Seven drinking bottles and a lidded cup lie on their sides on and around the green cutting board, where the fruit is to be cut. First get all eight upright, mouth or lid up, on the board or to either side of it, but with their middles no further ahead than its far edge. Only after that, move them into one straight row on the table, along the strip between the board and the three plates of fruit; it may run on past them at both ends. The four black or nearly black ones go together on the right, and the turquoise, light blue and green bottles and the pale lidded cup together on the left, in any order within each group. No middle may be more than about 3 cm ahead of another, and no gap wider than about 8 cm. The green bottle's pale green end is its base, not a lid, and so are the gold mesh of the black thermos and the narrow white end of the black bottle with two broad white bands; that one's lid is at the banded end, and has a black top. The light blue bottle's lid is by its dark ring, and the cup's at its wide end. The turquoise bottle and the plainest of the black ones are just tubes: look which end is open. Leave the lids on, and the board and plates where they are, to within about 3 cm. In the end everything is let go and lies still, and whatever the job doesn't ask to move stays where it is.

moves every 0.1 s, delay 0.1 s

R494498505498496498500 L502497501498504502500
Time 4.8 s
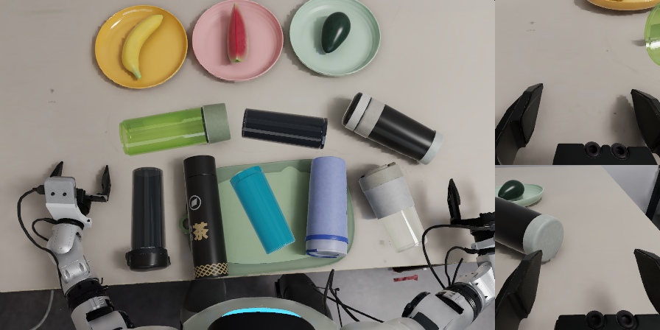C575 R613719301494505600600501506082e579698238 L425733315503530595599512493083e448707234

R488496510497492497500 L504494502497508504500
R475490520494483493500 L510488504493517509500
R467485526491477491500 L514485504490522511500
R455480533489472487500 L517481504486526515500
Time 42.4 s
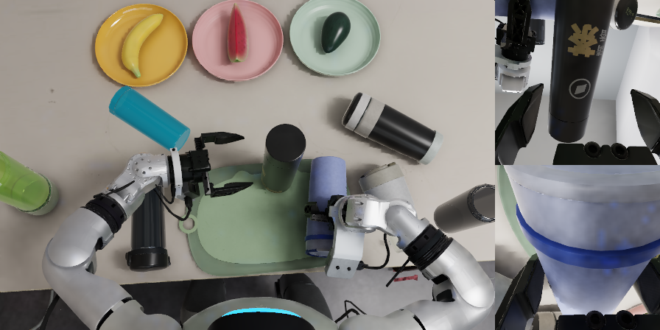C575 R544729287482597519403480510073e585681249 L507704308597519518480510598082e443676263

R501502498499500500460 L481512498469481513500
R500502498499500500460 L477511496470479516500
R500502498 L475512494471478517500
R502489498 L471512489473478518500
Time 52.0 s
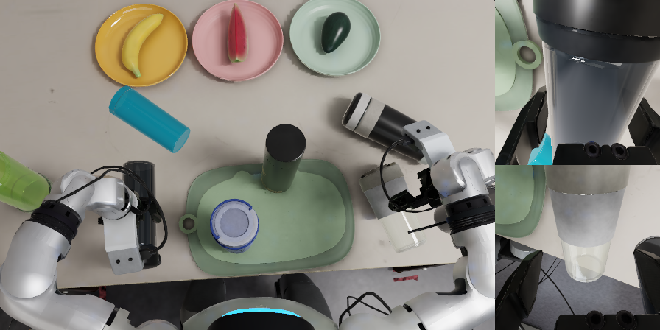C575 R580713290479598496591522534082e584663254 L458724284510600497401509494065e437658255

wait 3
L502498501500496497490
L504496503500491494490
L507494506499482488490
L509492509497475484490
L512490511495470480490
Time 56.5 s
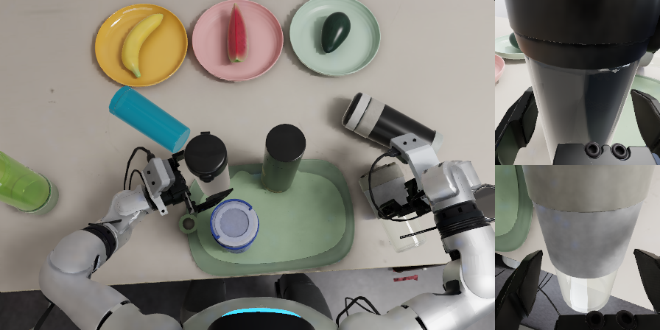C575 R577728288479598494592522534082e584672254 L494710304592502539539501408082e440682257

R493520504 L457499486501498499500
R497511503 L457499497500491499500
R498504503 L460499509500484499500
R499500502501500500460 L461500527498476501500
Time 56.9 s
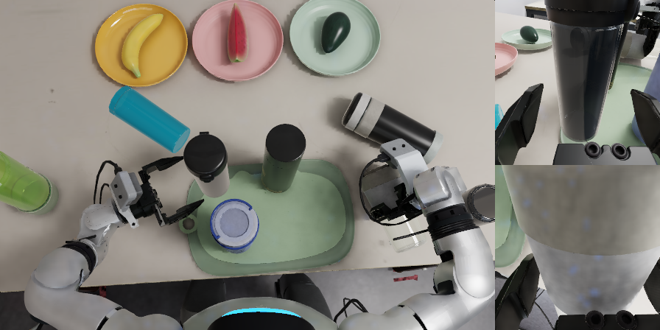C575 R576733289479598496591522535082e584676254 L482710301590502544544500410082e436681253

R499500501500500500460e500493502 L459501539496470503500
R499500501500500500460e500493502 L466502550495468506500
R498500500500499501460 L474504554495469508500e502497505
R499500501500500500460 L484507552497471510500e505501509
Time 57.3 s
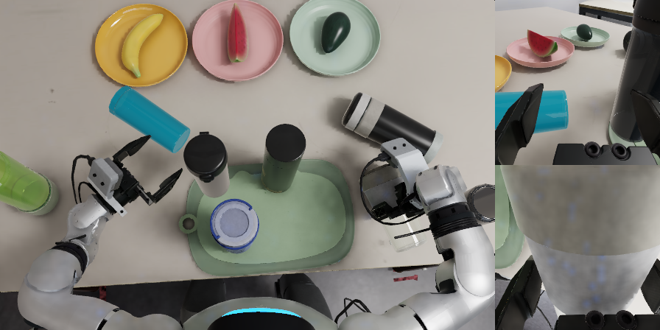C575 R576733289479598496592521534076e584675254 L468710318566508574575501433082e436679253

L490505551499472511500
R500488501 L490502549501471511500
R502476501 L488503545501469510500
R502467500 L483506538501466508500
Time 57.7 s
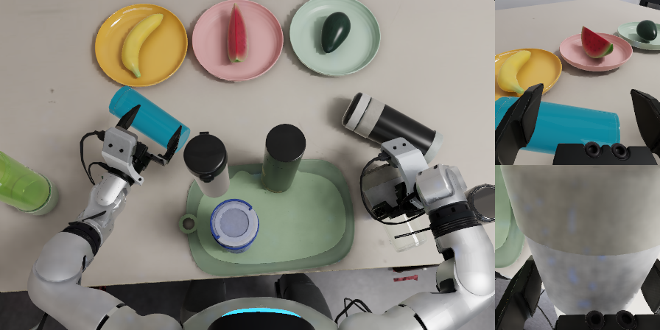C575 R576730289479598495592521534076e584673254 L466710335536513592592510462082e440680258

R502467501 L480505533500464506500
R500480500 L472502526498462502500
R501490500 L470500522496461498500
R502497500 L465500515493461492500
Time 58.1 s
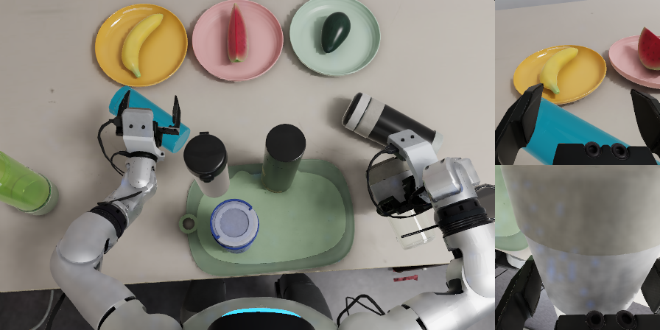C575 R576723289478597495591522534076e585668254 L460712345494516599599513504082e446682265

R502496502 L466501509491463488500e515504511
R502496502e500491500 L469502501488466482500e509502506
R502496503e500490500 L475502498488469478500
R499498501 L486503493487474473500
